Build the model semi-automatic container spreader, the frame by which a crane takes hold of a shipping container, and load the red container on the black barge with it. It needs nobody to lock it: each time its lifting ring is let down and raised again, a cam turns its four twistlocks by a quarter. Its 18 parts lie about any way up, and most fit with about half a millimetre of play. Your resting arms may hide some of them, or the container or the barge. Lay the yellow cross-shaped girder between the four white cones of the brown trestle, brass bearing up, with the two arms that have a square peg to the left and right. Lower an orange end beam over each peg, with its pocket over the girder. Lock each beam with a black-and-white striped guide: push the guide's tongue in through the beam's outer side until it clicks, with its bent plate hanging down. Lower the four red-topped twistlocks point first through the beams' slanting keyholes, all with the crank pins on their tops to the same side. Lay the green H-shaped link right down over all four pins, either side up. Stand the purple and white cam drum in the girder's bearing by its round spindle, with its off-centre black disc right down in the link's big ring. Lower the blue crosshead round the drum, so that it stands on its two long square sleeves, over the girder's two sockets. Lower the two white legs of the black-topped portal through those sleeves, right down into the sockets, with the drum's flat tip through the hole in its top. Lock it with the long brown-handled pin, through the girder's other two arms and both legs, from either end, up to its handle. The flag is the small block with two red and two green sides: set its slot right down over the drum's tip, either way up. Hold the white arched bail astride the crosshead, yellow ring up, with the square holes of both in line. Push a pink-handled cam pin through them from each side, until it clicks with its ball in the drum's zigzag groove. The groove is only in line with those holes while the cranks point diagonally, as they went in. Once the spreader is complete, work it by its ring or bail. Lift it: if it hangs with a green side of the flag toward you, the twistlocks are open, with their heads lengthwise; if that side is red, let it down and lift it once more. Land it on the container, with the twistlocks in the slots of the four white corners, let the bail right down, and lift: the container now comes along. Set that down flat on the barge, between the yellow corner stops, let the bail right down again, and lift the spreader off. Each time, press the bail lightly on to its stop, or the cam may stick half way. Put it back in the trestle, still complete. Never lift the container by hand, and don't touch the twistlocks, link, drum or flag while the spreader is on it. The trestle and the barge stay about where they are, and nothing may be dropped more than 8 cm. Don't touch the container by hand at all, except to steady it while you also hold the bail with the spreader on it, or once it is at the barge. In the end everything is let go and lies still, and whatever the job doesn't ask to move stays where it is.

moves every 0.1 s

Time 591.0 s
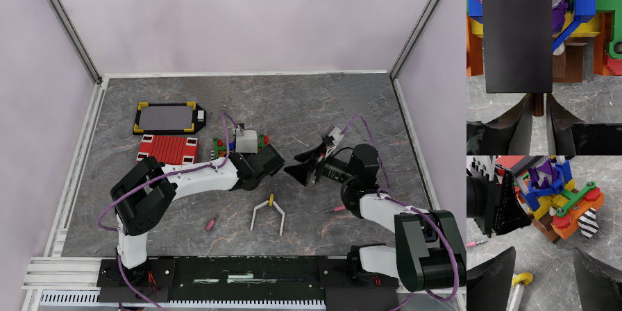C560 R533704365416512554554534577060 L501725368495572569600500507012

L500502501
L500502501
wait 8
R499500501496501499500 L500501500500500500533
R499499501492502498500 L500501500500500500533
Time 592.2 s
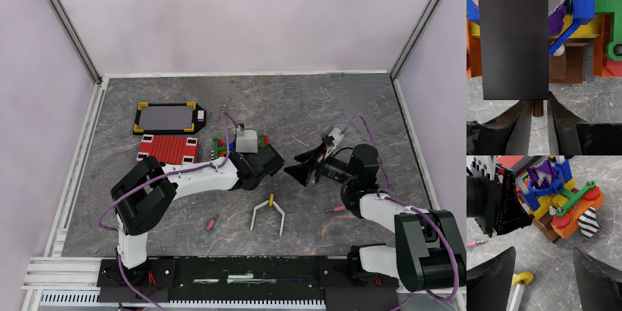C560 R533705364417513554555535576060 L501725369495571570600499508028

R499488505492503496500 L500500499500500500529
R500474509495504495500 L499500492499501503500
R499462508499503494500 L501497483499503503500
R499460505501503493500 L502492478499505502500
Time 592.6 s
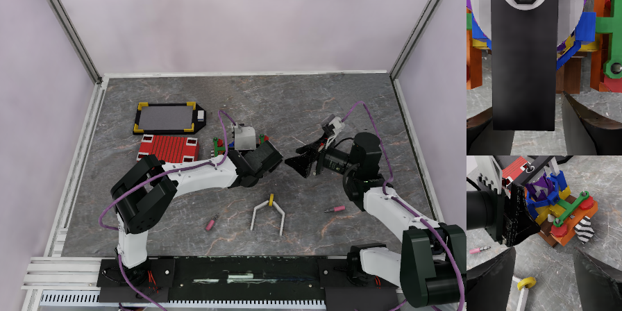C560 R533698367419517556558536573060 L501725372495570571600497509043

R499463502503502494500 L500487467498508503500
R498464502506502496500 L496481458498511504500
R499477501505501497500 L478473454494516507500
R499488500503500498500 L461468455491520511500
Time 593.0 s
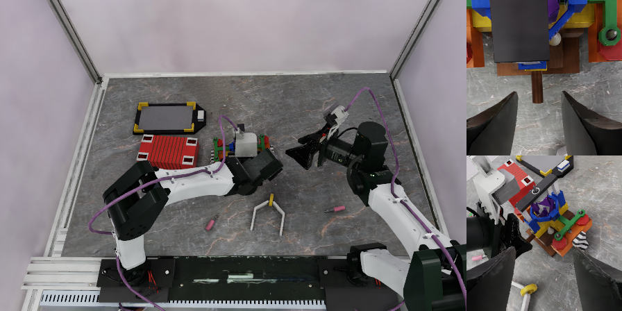C560 R533686368420516558560530574060 L500721364500570571600499501043

R499494500 L438481467483521518500
R499495500 L423499477476521524500
R498493500 L413515481469521528500
R498493501 L410523474464522528500
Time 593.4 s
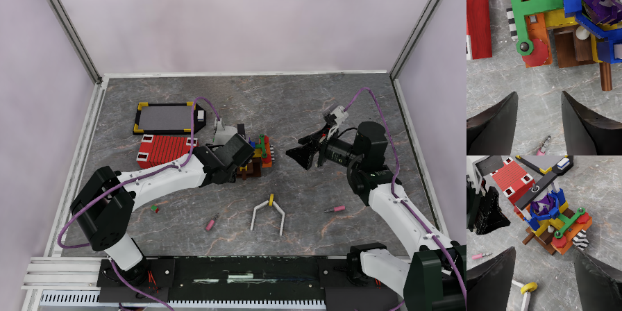C560 R533687368420518558560530574060 L478718365494579560598515489043

R498492501 L414519462461525523500
R499493501 L419511455460527517500
R500496500 L423505447459528509500
L427502441458529503500
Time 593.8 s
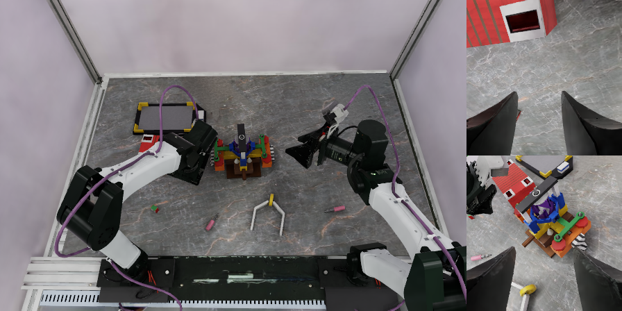C560 R533685368420517558560528575060 L452723361487593535592525469043

L438501436460527496500
L449499434462525491500
L467498444471520489500
L480498456480515488500
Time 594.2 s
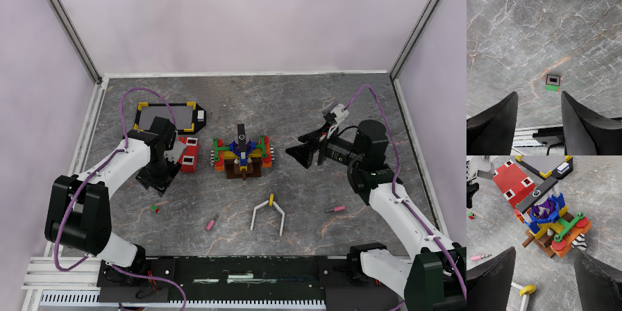C560 R533685368420516558560528575060 L432724352492599511587512453043

L496497465486511490500
L505496471490509492500
L510495474491507494500
L510495474491506495500
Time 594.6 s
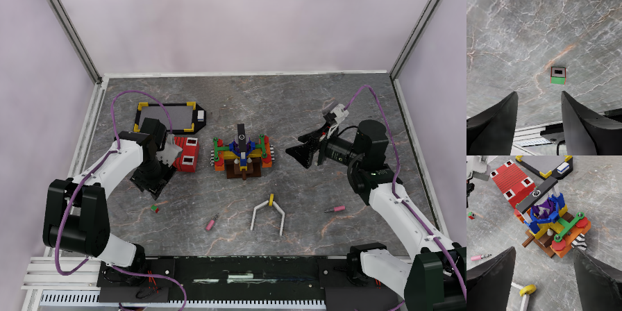C560 R533685368420516558560528575060 L430724350496600508585507448043

L510495474491504495500
L510495474491504495500
L509496476492503496500
L506498480493502497500
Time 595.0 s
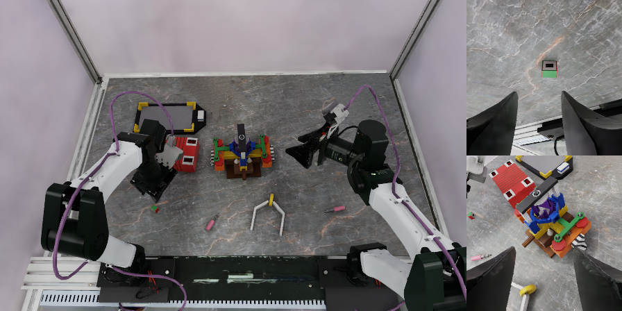C560 R533685368420516558560528575060 L432723347500600505584503445043

L503499485494501499500
L500500491496500500500
L499500497
hold
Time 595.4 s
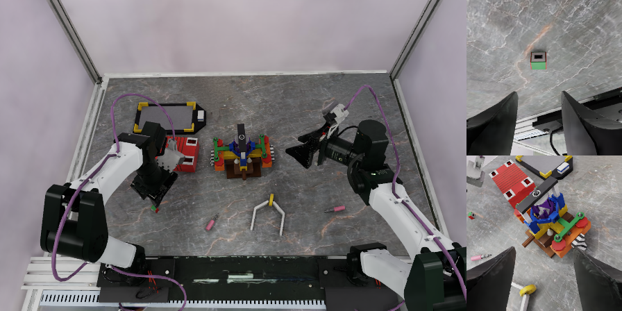C560 R533685368420516558560528575060 L432723344501600500583499445043

hold
L500501502
L500501502
L500501502
L499501502
L499501502
L499501502
L500501502
L499501502
L502507508503500500500
L504514514506500499500
L504520515506500499500
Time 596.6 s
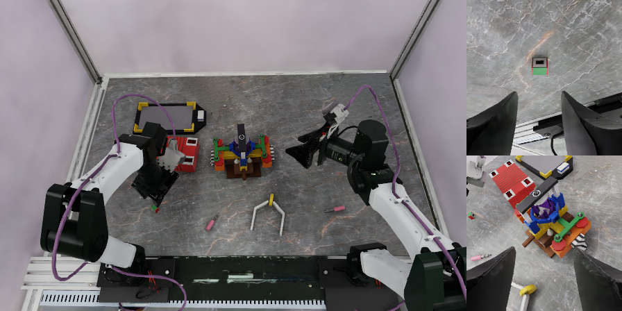C560 R533685368420516558560528575060 L433725345502600503583500444043

L503523514505500500500
L502523511503500500500
L502522508
L501519506
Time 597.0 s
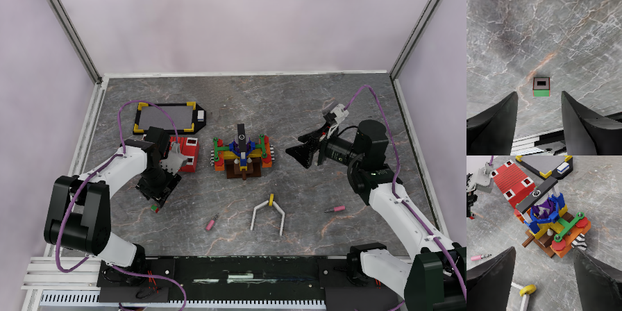C560 R533685368420516558560528575060 L433731346502600504583501444043

L500516504
L500512503
L500510502501499500500
L499508499499499501500
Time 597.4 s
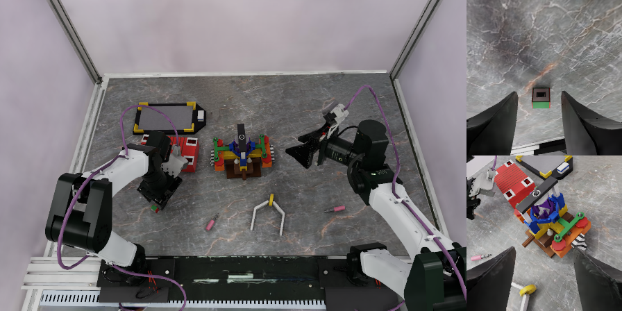C560 R533685368420516558560528575060 L433735347502600505583501444043

L499507497497499501500
L498506494496499501500
L498504493497499501500
L498503494
